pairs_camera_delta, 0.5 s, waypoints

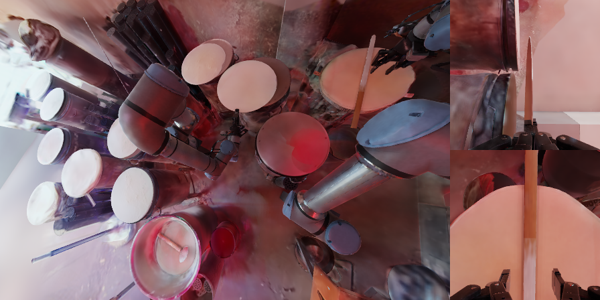R 737 -376 598, 24 19 95, -92 -28 29, 53. L 79 -249 802, 13 -98 17, -25 -20 -95, 1. Camera 1595, -24 -20 -95

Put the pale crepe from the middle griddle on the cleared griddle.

R: position x=+0 y=+0 z=+0 grip=-1 | L: position x=-8 y=-6 z=-29 rotation rx=-0.1 ry=+0.1 rz=+0.0 grip=-1
